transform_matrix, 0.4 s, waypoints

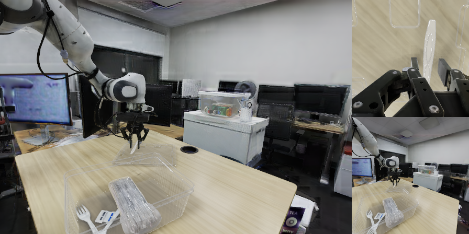R 661 22 20, -4 -1 -100, -60 80 1, 33. Camera 141 -597 353, 79 57 -22, 59 -80 5
matrix: -0.801 -0.598 -0.038 0.661 -0.598 0.802 -0.012 0.022 0.038 0.013 -0.999 0.020; gripper: 0.033

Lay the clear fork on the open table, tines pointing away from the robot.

matrix: -0.817 -0.577 -0.003 0.667 -0.577 0.817 0.001 0.025 0.002 0.003 -1.000 0.012; gripper: 0.034
